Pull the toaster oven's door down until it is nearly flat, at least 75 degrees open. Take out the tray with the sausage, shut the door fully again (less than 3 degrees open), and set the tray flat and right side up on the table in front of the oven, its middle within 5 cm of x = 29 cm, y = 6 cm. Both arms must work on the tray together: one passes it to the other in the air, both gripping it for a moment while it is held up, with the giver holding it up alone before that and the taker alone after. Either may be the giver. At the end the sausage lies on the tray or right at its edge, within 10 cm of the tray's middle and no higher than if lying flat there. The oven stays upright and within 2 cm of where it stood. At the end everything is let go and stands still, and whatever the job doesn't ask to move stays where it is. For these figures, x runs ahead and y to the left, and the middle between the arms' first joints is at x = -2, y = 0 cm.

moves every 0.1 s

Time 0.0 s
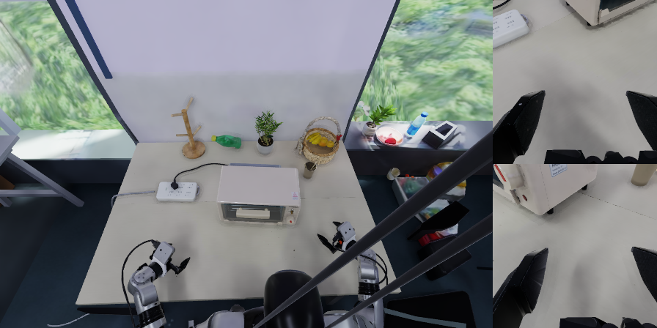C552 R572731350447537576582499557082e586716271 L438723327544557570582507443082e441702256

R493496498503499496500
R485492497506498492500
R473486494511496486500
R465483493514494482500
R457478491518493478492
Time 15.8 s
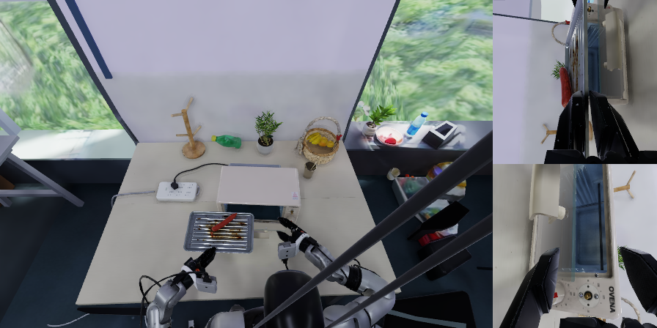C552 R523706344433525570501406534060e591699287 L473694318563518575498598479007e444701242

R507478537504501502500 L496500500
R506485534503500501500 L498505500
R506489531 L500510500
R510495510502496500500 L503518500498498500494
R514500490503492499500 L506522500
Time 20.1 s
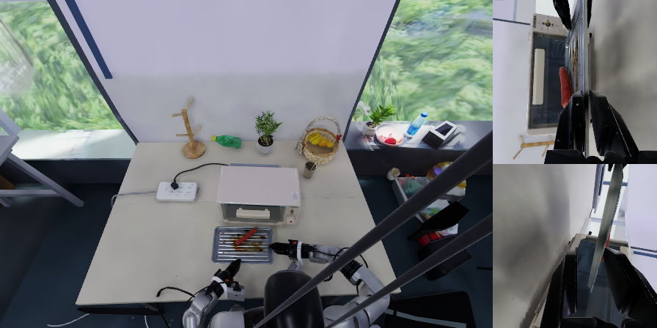C552 R516724329406527521473404500025e589703287 L491721318561521576498597475007e462719239

R497498506501502501500
R498497505501501502476
R500496505501501502476
R503499505500502500489
R503500505499502499492
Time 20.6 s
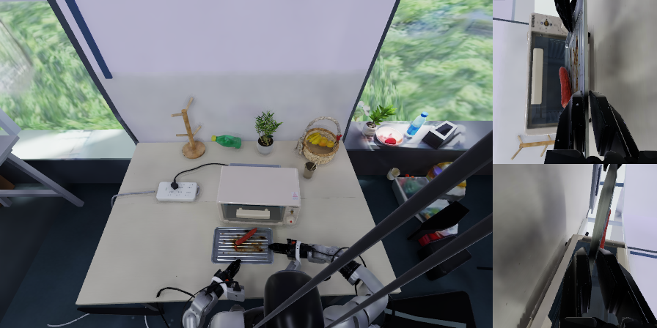C552 R515723329405524520475403498009e588703288 L491722318561522576498597474007e462719239

R503500505499502499492
R503500505499502499492
R503500505
R503500505
R503500505
R503500505
R503500505
R503500504
R503500504
R502500503
R502500504
R502500504
R503500504
R502500503
R502500503
R502500503
R502500503
R502500503
R502500503 L500500499499500500521
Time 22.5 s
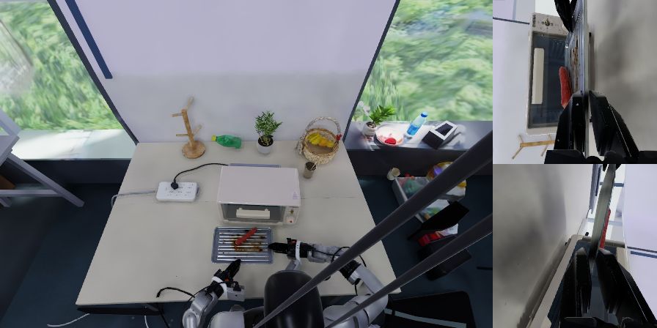C552 R515723329405525520475403499009e588703288 L491722318561521576498597474009e462719239

R503500504 L500500499499500500521
R502500503 L495498495500500500523
R502498502 L491498491499500500510
R508506505 L483496486500499500509
R515513508499500500494 L476494484500498500505
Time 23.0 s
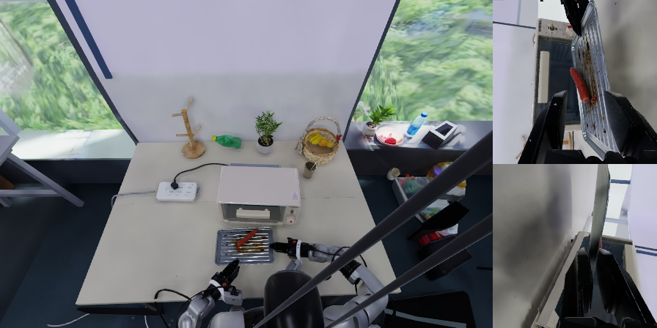C552 R517726331407528522471404500007e588703288 L489719314563520575498597476037e461716237

R520517511499500500494 L471495486
R522520512498500500494 L470493490
R521519511499500500494 L475495496
R519518511499500500494 L481498499498497500500
R513516507499500496494 L488501501498497500500
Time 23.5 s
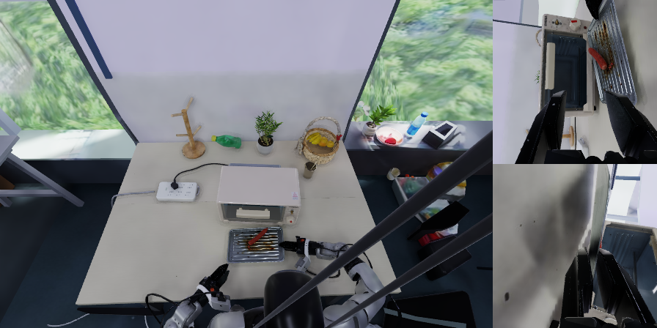C552 R527736335408533522467406503007e587703290 L481716310563519575498597477038e457710234

R507516505499499491494 L491503501498498501500
R504516502500499486494 L493504501498498501500
R503520500499500482494 L493504501498498501500
R504521498498500482493 L494503501498497501500
R504516497498500484492 L494504501498497501500
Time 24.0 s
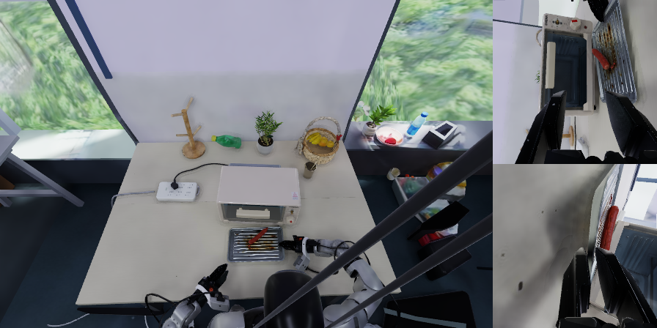C552 R527740337414547522453412503010e586702292 L481716310564519575499597477038e456710234

R504512497498500487491 L494503501498497501500
R503510497499500490491 L494504501497498501500
R504508497499500494514 L494504501497498501500
R505506497499500496505 L494504501497498502500
R506500497 L494505501497497502500
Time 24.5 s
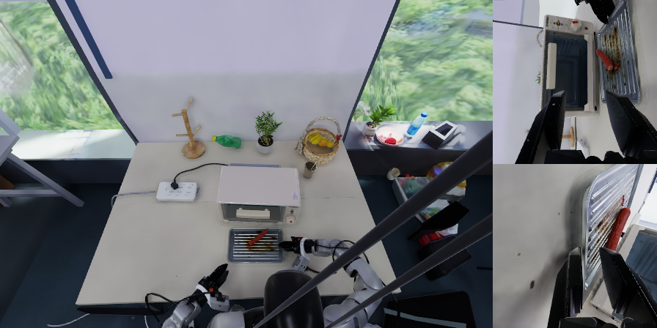C552 R528743337420556522444418504017e586701292 L481716310564519574498597477038e456710234

R511501497 L494505501498497502500
R520499495499499500505 L494505501498497501500
R526497494499499502505 L494505501498497501500
R533491492500500504515 L493505501497497502500
R534485491500500506513 L493505501497497502500
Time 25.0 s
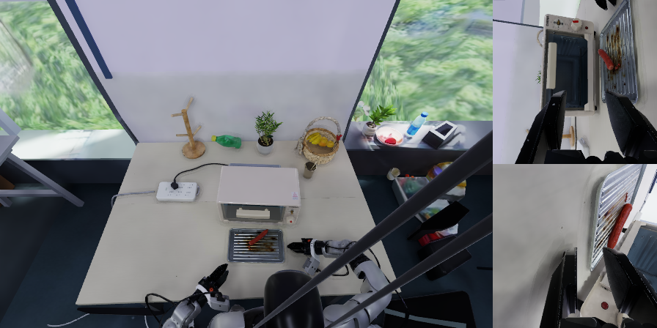C552 R539742334420556521444417505028e590698289 L481716310564519575499597477038e456710234

R530483492500500505515 L493505501497497502500
R522482493500499506509 L494505501498498501500
R512488496500500504505 L494505501498498501500
R506494498 L494505501498497501500
R501497500 L495505501498497502500
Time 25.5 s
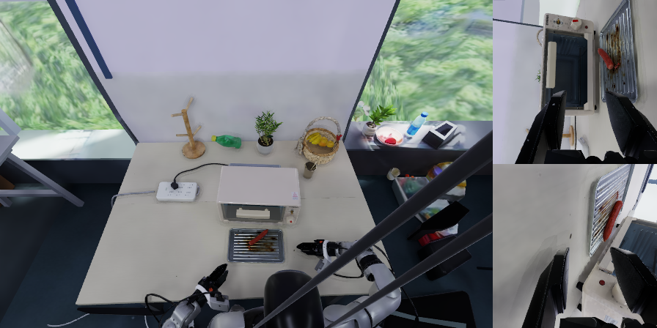C552 R546738332417553520447415505040e593694286 L480716310564519575499597477038e456710234

R501497500 L495505501497498502500
R501497500 L494505501497498502500
R501497500 L494505501497498502500
R501497500 L494505501498497501500
R501497500 L494505501498497501500
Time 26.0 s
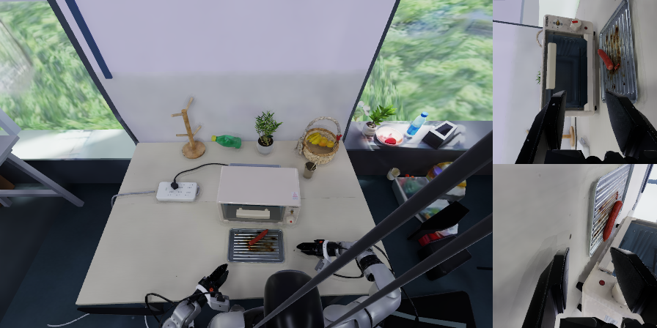C552 R546738332417552520447415505040e593694286 L481716310564519575499597477038e456710234

R501497500 L494505501497497501500
R500497500 L493505502497497502500
R500498500 L494505501497497501500
L494505501498498501500
L495504501498498501500
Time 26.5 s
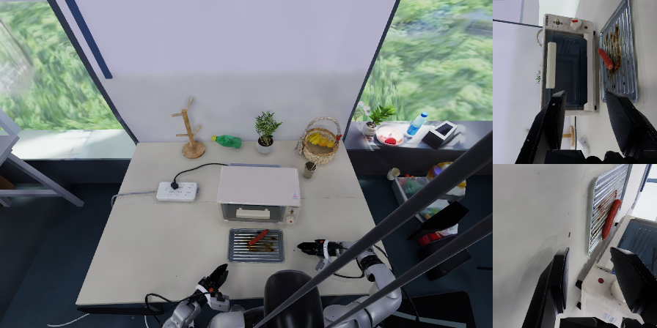C552 R546737332417552521448415505040e593694286 L481716310564519575499597477038e456710234

L494505501498498501500
L494505501497498501500
L494505501497498501500
L494504501498497501500
L494505501498497501500
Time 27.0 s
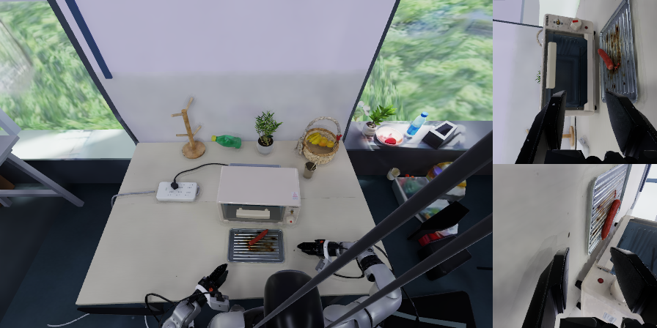C552 R546737332417551521448415505040e593694286 L481716310564519575499597477038e456710234

L494505501497497502500
L495505501497498502500
L494505501497498502500
L494505501498498502500
L494505501498497501500
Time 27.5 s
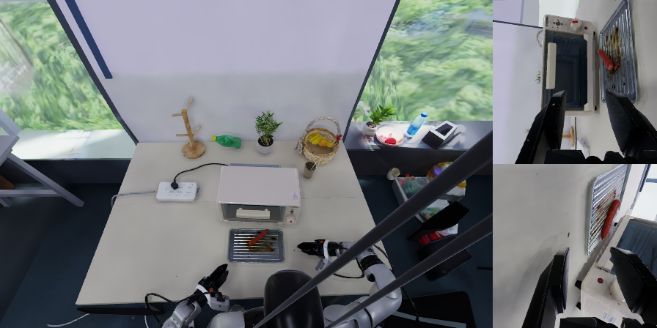C552 R546737332417551521448414505040e593694286 L481716310564519574498597477038e456710234

done
